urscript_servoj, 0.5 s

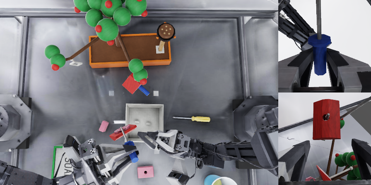R joints 20 24 50 35 -100 -92, -36 -36 209, 27 88 38, 3 -40 91, 56. L joints -31 -2 28 105 58 105, -69 -1 325, 43 -90 -4, 66 28 69, 13. Camera -6 -5 883, 14 -2 -99, 0 -100 2
servoj([0.3547, 0.4172, 0.8652, 0.6068, -1.7440, -1.6131]) # right
rq_move(2) # right
servoj([-0.5328, -0.0359, 0.4840, 1.8270, 1.0067, 1.8345]) # left
rq_move(195) # left

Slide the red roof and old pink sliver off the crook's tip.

servoj([0.2639, 0.4725, 0.7251, 0.5158, -1.7180, -1.6689]) # right
rq_move(0) # right
servoj([-0.5308, -0.0392, 0.4676, 1.8445, 1.0127, 1.8367]) # left
rq_move(255) # left
